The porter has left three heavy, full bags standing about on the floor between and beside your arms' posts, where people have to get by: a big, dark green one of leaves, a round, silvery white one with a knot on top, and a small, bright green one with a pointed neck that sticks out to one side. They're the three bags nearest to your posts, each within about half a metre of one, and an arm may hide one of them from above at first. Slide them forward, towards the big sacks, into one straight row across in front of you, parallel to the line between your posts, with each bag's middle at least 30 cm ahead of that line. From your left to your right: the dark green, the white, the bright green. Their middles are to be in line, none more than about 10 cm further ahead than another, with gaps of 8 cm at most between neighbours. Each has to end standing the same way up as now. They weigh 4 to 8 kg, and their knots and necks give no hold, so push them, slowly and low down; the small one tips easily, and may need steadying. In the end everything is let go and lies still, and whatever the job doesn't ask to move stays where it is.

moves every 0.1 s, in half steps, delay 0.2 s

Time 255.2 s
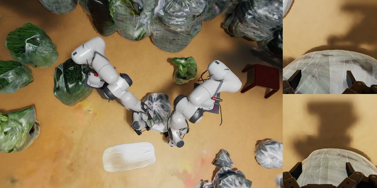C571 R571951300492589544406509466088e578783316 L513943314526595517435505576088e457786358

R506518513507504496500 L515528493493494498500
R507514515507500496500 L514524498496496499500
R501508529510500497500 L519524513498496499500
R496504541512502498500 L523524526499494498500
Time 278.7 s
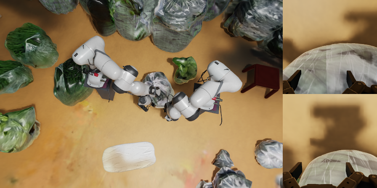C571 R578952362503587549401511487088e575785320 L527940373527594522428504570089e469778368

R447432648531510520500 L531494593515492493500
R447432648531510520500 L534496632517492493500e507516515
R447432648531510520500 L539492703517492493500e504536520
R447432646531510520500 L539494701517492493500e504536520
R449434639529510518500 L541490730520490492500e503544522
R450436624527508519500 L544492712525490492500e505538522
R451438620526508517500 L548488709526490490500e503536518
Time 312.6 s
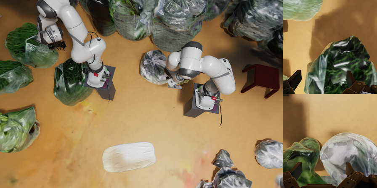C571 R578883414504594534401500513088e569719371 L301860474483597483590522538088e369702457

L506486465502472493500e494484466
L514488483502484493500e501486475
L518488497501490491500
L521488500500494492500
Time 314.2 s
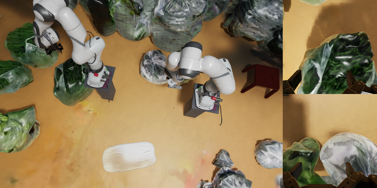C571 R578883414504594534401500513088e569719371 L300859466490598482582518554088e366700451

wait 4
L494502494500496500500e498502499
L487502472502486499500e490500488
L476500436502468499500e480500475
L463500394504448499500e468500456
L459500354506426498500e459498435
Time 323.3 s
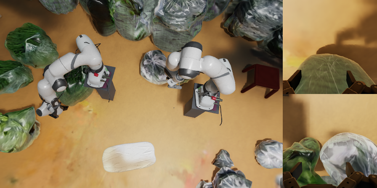C571 R578883414504594534401500513088e569719371 L297947369521587544410500543088e341791377

hold
hold
hold
hold
hold
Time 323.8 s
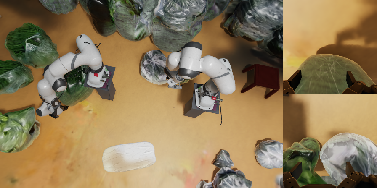C571 R578883414504594534401500513088e569719371 L297947369521587544410500543088e341791377

L505494515503500497500
L509490531507500496500
L514486544511500495500
L519482555514500491500
L521478561518500490500
L525474576522502489500
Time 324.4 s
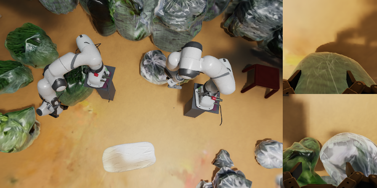C571 R578883414504594534401500512088e569719371 L297947371521587545410500543088e341791378

L530474583522502489500
L534474590522504489500
L536474598522504491500
L541474605520504492500
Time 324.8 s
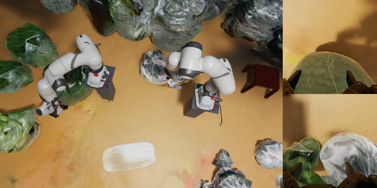C571 R578883414504594534401500512088e569719371 L297947371521587545409501541088e341791378

L543474612520506492500
L547474619522506491500
L551472626522508489500
L555472632524508489500
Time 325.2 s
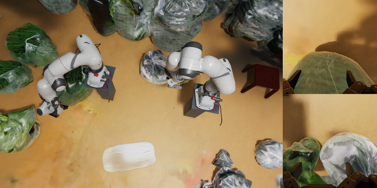C571 R578883414504594534401500512088e569719371 L297947372520587545408501540088e340790378

L560472634524510489500
L558472629524508489500
L561472630524508489500
L561472632524508489500
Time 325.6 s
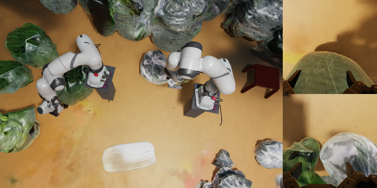C571 R578883414504594534401500512088e569719371 L298947375520587544409501541089e339788379

L560470626524508489500
L561470630526508488500
L561470632526506488500
L558470627526506488500
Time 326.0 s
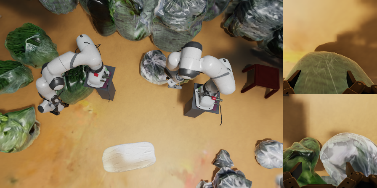C571 R578883414504594534401500512088e569719371 L299947377521588544409501541089e339787379

L558468629524506489500
L559468632524506490500
L556468629524506490500
L558468633524506489500e481460514
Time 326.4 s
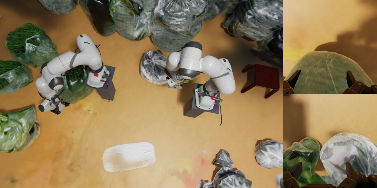C571 R578883414504594534401500512088e569719371 L300947379521588544409501541089e338786380

L556468629526506488500e481464514
L557468631524506489500
L558466633524506489500
L558466633524506489500
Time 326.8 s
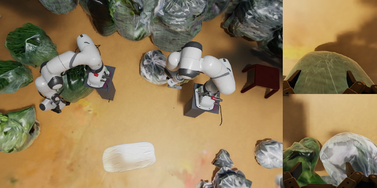C571 R578883414504594534401500512088e569719371 L301947382521587544409501541089e337785380

L556466629524506489500
L556466629524506490500
L557466631524506490500
L560464634524506490500
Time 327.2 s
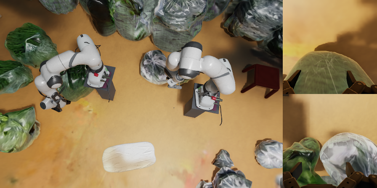C571 R578883414504594534401500512088e569719371 L303947385521587544409502541089e336784381

L557464631524506490500
L556464627524506490500
L555464632524506490500
L556464634524508490500
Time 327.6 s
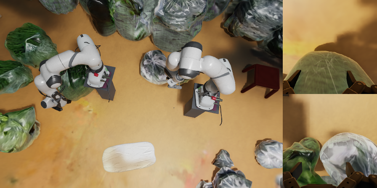C571 R578883414504594534401500512088e569719371 L304947388521587544409501541089e336783382

L555464630524508490500
L556464634524506489500
L555464630524506489500
L557464631524506489500
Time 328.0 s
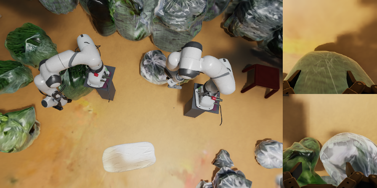C571 R578883414504594534401500512088e569719371 L305947390521588544409501541089e335782382

L556464627524506490500
L557464631524506490500
L556464627524506490500
L557464631524506490500
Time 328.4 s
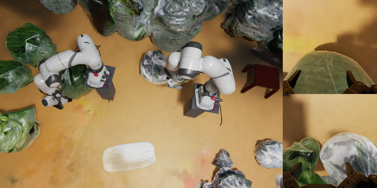C571 R578883414504594534401500512088e569719371 L306947392521587543409501542089e335782383

L555464630524506490500
L553464626524506490500e486468515
L555462632524506489500e484468517
L554462628524506489500
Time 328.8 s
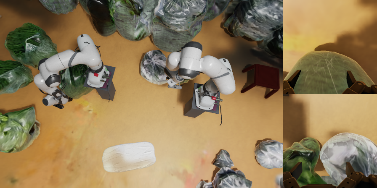C571 R578883414504594534401500512088e569719371 L307947393521587544409501541089e335781383

L555462630524506489500
L558462633524506489500
L556462627522506489500
L558462633522506489500
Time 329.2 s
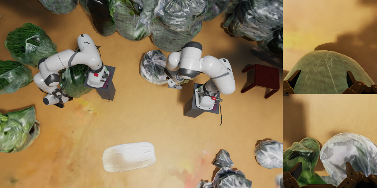C571 R578883414504594534401500512088e569719371 L307947396521587544409501542089e334781385

L556462629524506490500
L556462627524506490500
L557462631524506490500
L556462629524506490500
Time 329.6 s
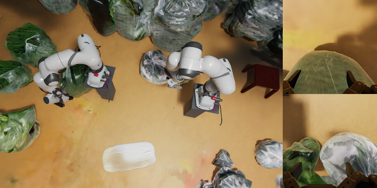C571 R578883414504594534401500512088e569719371 L308948397521588543409502542089e334780385

L556462627524506490500
L557462631524506489500
L555462630524506489500
L553462626524506489500
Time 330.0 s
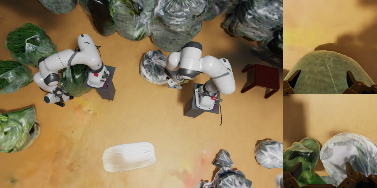C571 R578883414504594534401500512088e569719371 L309948398521588543409501542089e333780385

L555462632524506489500
L555462630524506490500
L554462628524506490500
L558460633524506490500e486470517
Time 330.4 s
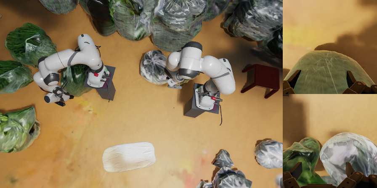C571 R578883414504594534401500512088e569719371 L309948400521587543409502542089e333780386

L556460629524506489500e487470519
L554460628524506489500
L557460631524506489500
L558460633522506489500
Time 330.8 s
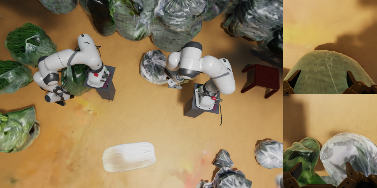C571 R578883414504594534401500512088e569719371 L310948402521587544409501542089e333780386

L556460629522506489500
L555460625522506489500
L559460630524506489500
L556460629524506489500
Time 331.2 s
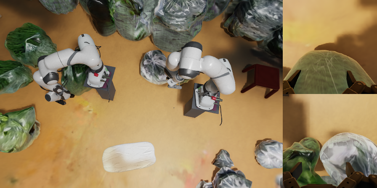C571 R578883414504594534401500512088e569719371 L311947403521588543409502542089e332779388

L556460627524506490500
L559460632524506490500
L556460629524506490500
L556460627524506490500
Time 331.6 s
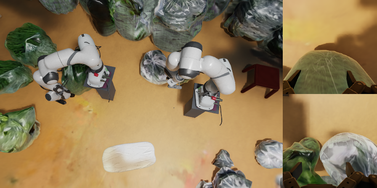C571 R578883414504594534401500512088e569719371 L311947404522587543409502542089e332779388

L558460633524506489500
L556460629524506489500
L556460627524506489500
L558460633524506490500
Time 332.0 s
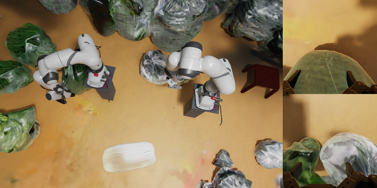C571 R578883414504594534401500512088e569719371 L312947406522587544409502542089e332779388

L556460629524506490500
L556460627524506490500e489474518
L553460626524506490500e489474518
L557460631524506489500
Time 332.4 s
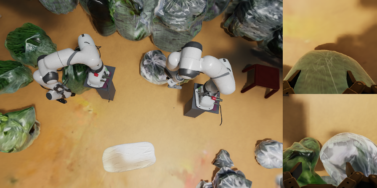C571 R578883414504594534401500512088e569719371 L312947407521587544409501542089e332779389

L556460629522508489500
L555460625522506489500
L556460629522506489500
L557460625524506489500
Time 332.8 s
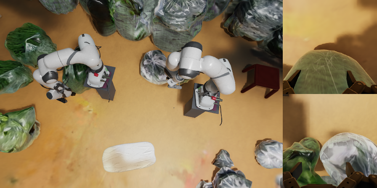C571 R578883414504594534401500512088e569719371 L313947409521587544409501542089e331779390

L559460630524506489500
L558460629524506489500
L556460627522506489500
L559460632522506489500
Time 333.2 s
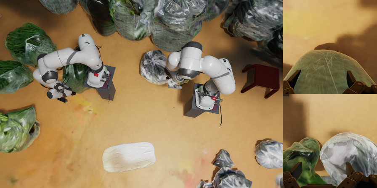C571 R578883414504594534401500512088e569719371 L313947410522587544409501542089e331778390

L558460629522506489500
L558460629524506489500
L556460627524506489500
L559460632524506489500
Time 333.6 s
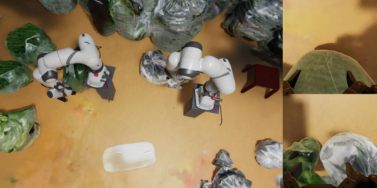C571 R578883414504594534401500512088e569719371 L314947411522588543409502542089e331778391

L556460629524506490500
L556460627524506490500
L559460632524506490500
L557460631524506490500
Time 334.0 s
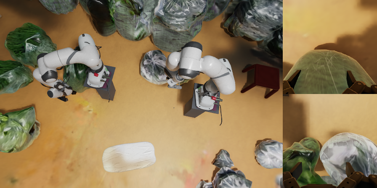C571 R578883414504594534401500512088e569719371 L314947412522587544409502542089e331778391

L556460629524506490500
L555460625524506489500
L554460621524506489500e491476517
L555460625522506491500
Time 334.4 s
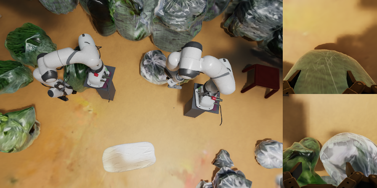C571 R578883414504594534401500512088e569719371 L315947413522587544409502542089e331778391

L555460625522506491500
L557460631522506489500
L556460629524506489500
L556460627524506489500
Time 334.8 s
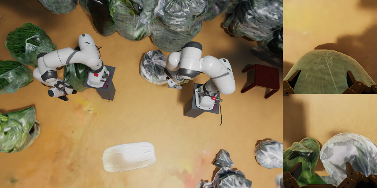C571 R578883414504594534401500512088e569719371 L315947414521588543409501542089e330778392

L556460629524506489500
L556458629524506489500
L556460627524506490500
L555460625524506490500
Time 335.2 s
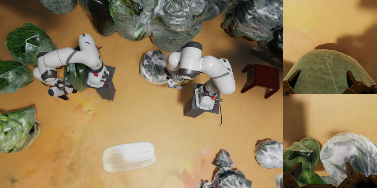C571 R578883414504594534401500512088e569719371 L316947415522587544409502542089e330778393

L556460627522506491500
L555460625522506491500
L556460629522506491500
L556460629524506490500
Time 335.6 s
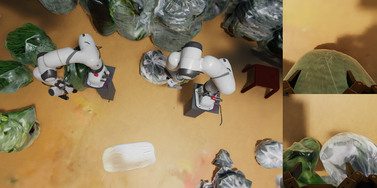C571 R578883414504594534401500512088e569719371 L316947416522587543409502542089e330778393

L556460629524506489500
L556460629524506489500e491478517
L554460628524506489500
L553460624524508490500
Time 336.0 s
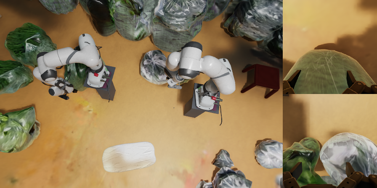C571 R578883414504594534401500512088e569719371 L317947417522587543409502542089e330778393

L552460620524506490500
L551460618524506490500
L551460618524506490500
L550460616524506490500
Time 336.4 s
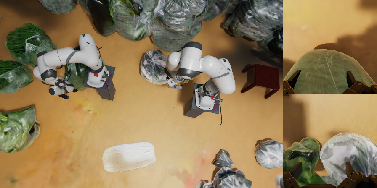C571 R578883414504594534401500512088e569719371 L317947418522587543409502542088e330778394

L536472583517504493500e496484507
L508490520506502498500e499494502
L493500485500500500500e500500500
L494500487e500500500
L493500490
L496496501
L497496511
L500494515
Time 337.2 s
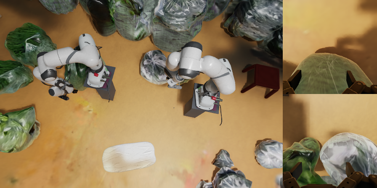C571 R578883414504594534401500512088e569719371 L316948414521588542409502541088e330778394

L500494515
L500494513
L499496509
L497496505
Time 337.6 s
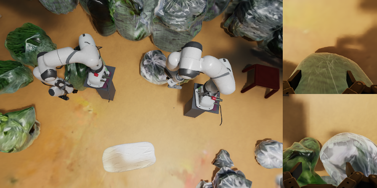C571 R578883414504594534401500512088e569719371 L317948415522588543409502542088e330778394

L497496503
L499496502
hold
hold
